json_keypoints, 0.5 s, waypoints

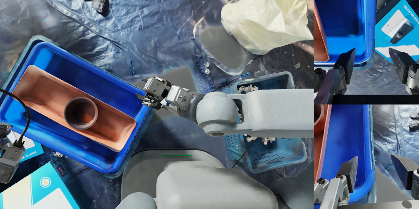R 361 204 583, 28 59 -76, 90 -43 0, 50. L 210 617 590, 12 24 -96, -90 43 0, 49. Camera 297 218 1253, 1 -11 -99, 0 -99 11
{"right": {"points": [327.4, 133.7, 674.4, 329.3, 219.4, 583.4, 392.7, 189.0, 583.3]}, "left": {"points": [195.3, 588.6, 705.2, 178.4, 632.2, 589.4, 240.9, 602.1, 589.7]}}

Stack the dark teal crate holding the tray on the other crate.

{"right": {"points": [326.9, 133.2, 679.3, 329.1, 219.7, 588.9, 392.8, 188.7, 588.5]}, "left": {"points": [194.3, 590.0, 709.2, 177.7, 634.3, 593.4, 240.7, 603.1, 593.8]}}
